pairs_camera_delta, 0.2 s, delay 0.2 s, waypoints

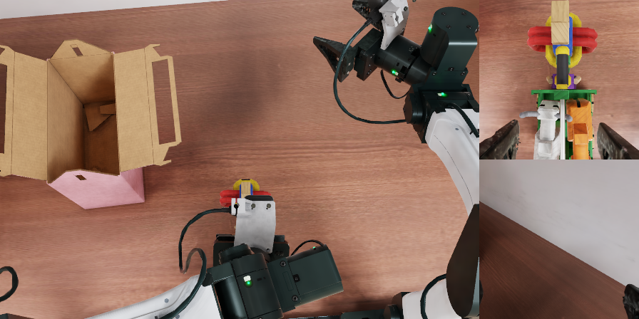R 165 -223 740, -71 -57 41, 69 -68 25, 96. L 13 128 694, -3 -18 98, 100 2 3, 49. Camera 909, -1 -33 -94

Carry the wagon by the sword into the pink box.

R: position x=+1 y=+0 z=-1 rotation rx=+0.3 ry=-0.1 rz=-0.6 grip=+1 | L: position x=-1 y=+2 z=+10 rotation rx=+0.7 ry=-0.2 rz=-1.1 grip=+1
